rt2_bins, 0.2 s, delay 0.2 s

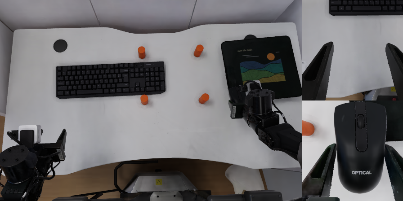R 365 -258 111, 54 2 -84, 3 -100 0, 57. L 251 331 260, 73 1 -68, 1 -100 0, 59. Camera 196 53 945, 21 0 -98, -1 -100 0

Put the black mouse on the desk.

0 106 147 111 129 124 128 139 128 128 128 128 128 128 89
